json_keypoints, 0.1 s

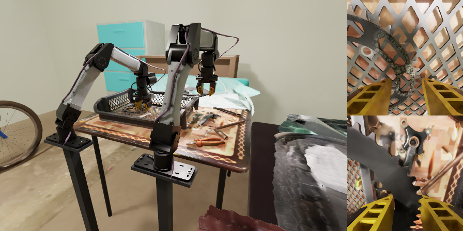R 411 -264 158, 13 0 -99, 7 -100 1, 33. L 418 117 23, 0 0 -100, 0 -100 0, 43. Camera -414 -449 373, 85 37 -37, 40 -92 -1
{"right": {"points": [395.5, -264.4, 276.9, 409.3, -238.1, 157.7, 413.0, -290.5, 158.1]}, "left": {"points": [417.9, 116.8, 143.3, 418.3, 85.0, 23.3, 418.2, 148.1, 23.2]}}

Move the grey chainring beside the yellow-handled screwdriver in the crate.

{"right": {"points": [395.5, -264.4, 276.9, 410.4, -254.3, 157.8, 411.8, -274.2, 158.0]}, "left": {"points": [411.2, 114.6, 181.0, 411.0, 78.8, 61.3, 410.9, 148.0, 60.6]}}
